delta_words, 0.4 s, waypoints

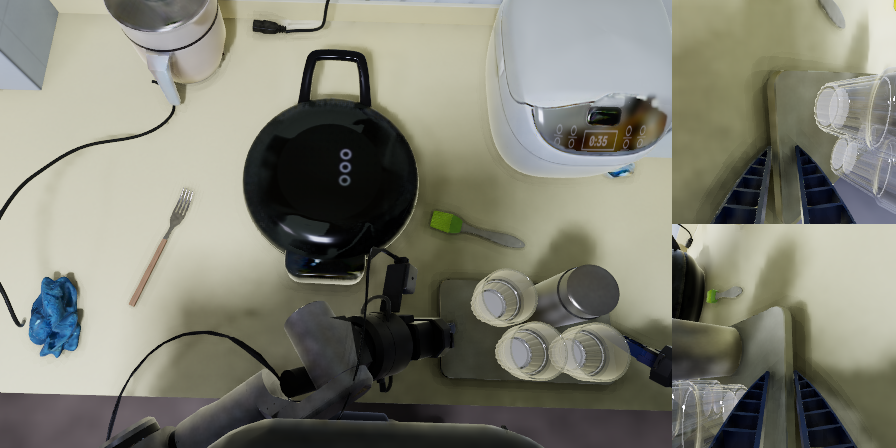R 454 816 48, -57 62 54, 72 69 -3, 24. L 185 822 59, 69 70 18, 72 -69 -3, 23. Camera 842, 1 96 28, 100 -1 0

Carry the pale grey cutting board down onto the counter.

R right 2 down 3 near 4 tipleft 1 open 12 L right 1 up 3 near 1 cw 1 tipright 1 open 12
